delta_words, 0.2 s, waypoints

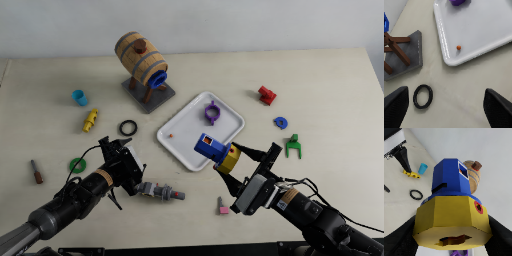R 80 575 207, -71 21 67, 50 -52 69, 62. L -159 716 271, 36 62 70, 44 55 -71, 79. Camera 857, 0 90 44, 100 0 0

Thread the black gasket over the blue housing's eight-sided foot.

R right 11 up 34 near 9 tipaway 9 tipleft 7 close 12 L left 10 down 6 away 14 tipnear 10 ccw 8 tipright 2 open 1
